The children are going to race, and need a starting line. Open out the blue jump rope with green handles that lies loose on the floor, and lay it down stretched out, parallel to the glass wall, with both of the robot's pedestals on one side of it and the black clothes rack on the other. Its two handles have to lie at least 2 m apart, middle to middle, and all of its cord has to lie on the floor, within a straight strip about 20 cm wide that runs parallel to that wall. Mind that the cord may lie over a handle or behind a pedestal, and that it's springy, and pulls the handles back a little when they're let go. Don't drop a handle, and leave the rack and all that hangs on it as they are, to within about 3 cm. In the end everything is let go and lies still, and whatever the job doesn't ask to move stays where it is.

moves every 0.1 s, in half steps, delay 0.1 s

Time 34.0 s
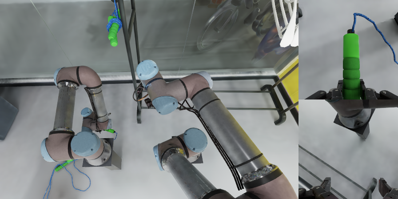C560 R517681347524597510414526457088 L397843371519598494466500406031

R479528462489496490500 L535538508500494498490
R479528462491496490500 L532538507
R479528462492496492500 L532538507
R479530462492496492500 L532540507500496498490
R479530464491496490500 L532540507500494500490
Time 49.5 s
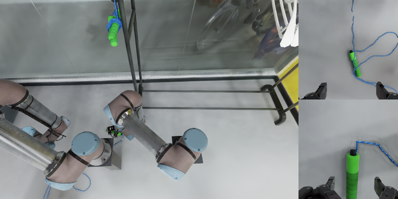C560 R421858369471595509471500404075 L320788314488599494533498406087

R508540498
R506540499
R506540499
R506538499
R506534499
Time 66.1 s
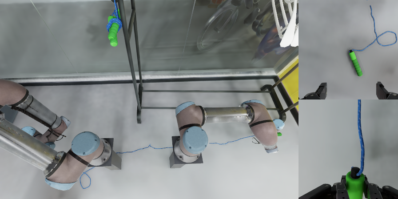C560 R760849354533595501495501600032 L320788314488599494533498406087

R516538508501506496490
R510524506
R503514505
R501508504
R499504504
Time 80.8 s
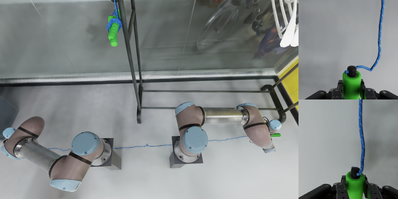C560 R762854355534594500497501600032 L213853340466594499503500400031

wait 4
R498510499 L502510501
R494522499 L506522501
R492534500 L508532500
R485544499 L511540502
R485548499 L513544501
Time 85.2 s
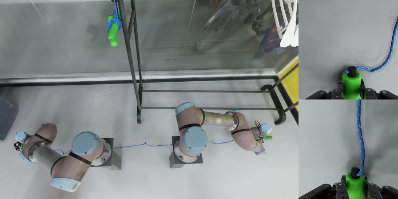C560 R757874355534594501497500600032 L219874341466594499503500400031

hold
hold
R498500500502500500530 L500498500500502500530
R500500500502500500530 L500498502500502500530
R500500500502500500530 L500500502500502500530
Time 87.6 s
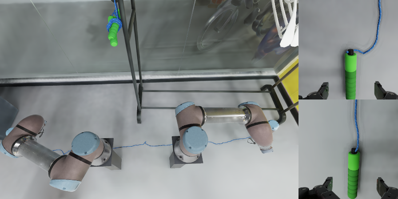C560 R757850355534594501497500600083 L219849341466594499502500400083

R500434502 L501436498
R500464502 L502464500
R500482502 L502482500
R500490502 L500490500
R502494501 L500494500
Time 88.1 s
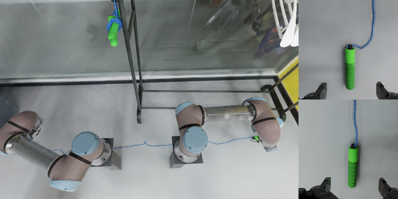C560 R756842355533594501497500600087 L219842341466594499502500400088

R502496501
hold
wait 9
R498504500
R498504500 L501504498
R498502500 L501504498
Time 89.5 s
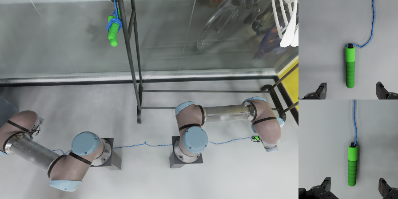C560 R757841355534594501497500600087 L218841341465594499502500400088

L501504498
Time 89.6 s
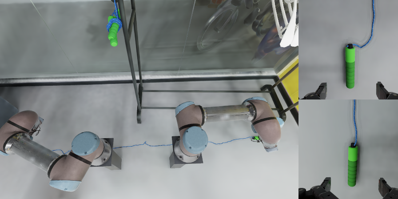C560 R757841355534594501497500600087 L219841341465594499502500400088

done
